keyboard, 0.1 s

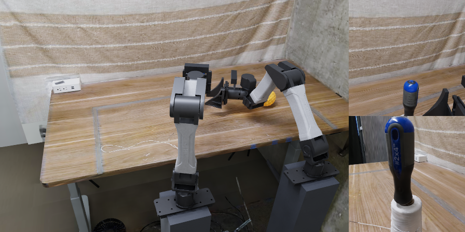R 161 769 1258, -99 1 16, 16 0 99, 74. L 99 623 1157, 14 -5 99, 99 0 -14, 63. Camera 832, 0 57 82, 100 0 0

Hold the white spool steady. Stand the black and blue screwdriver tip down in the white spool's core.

R> d3 r3 L> r1 x1
